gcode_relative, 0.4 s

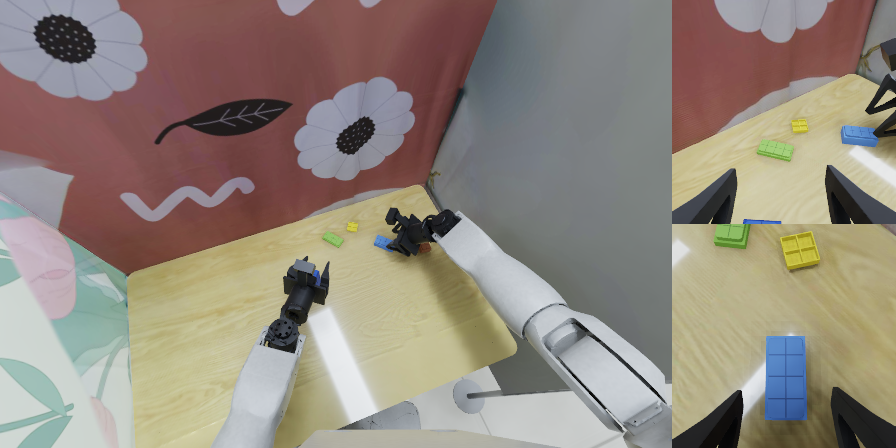R 611 -110 56, 24 54 -80, 91 -41 -1, 54. L 481 111 183, 91 -29 -28, -30 -95 2, 54. Base. Head 0 61. Camera 160 60 962, 49 0 -87, 0 -100 0

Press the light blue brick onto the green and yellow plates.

T1 G91 G1 X3.9 Y17.2 Z-18.9 A0.5 B0.1 C0.4 S55.6
T2 G91 G1 X0.0 Y0.0 Z0.0 A0.0 B0.0 C0.0 S55.6
